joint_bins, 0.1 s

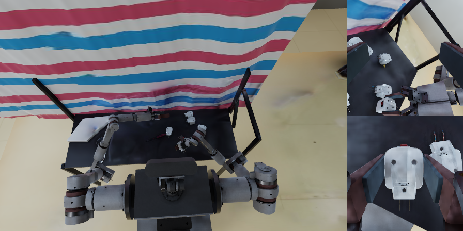R joints 128 -87 -128 -112 25 118 25, 354 -71 73, 31 17 -94, 46 -89 -1, 42. L joints -108 -83 121 -126 -56 69 -24, 473 10 294, 20 -93 -30, -60 -36 71, 77. Camera -92 0 1314, 48 -3 -88, -6 -100 0

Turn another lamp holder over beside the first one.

127 129 127 129 128 126 128 0 128 128 128 128 128 128 128 255
